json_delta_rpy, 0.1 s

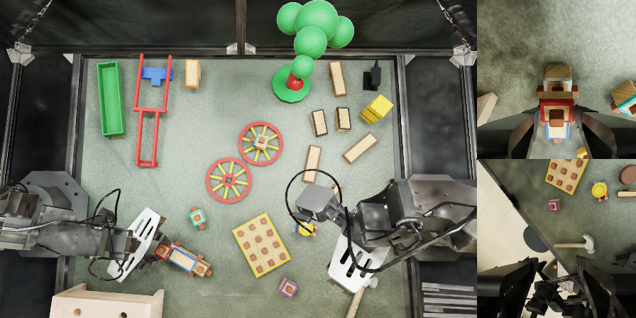R -79 -182 273, -43 5 -90, 72 -59 -38, 43. L -84 174 65, -17 -30 -94, 88 -48 -1, 31. Camera 14 -3 861, 15 1 -99, 1 -100 0

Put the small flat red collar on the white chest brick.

{"left": {"position": {"x": 0.1, "y": 0.0, "z": -1.9}, "grip": 0.00}}
